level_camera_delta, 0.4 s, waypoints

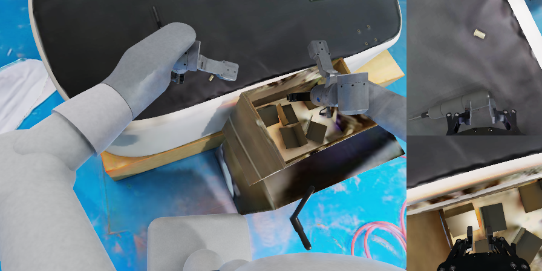R 408 648 396, 0 89 46, 98 -9 17, 21. L 46 637 449, 10 87 48, -5 49 -87, 28. Camera 1486, 16 92 35, 99 -17 0

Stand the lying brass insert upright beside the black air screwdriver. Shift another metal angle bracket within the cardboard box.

R569541485496534496499 L540512503506476457501
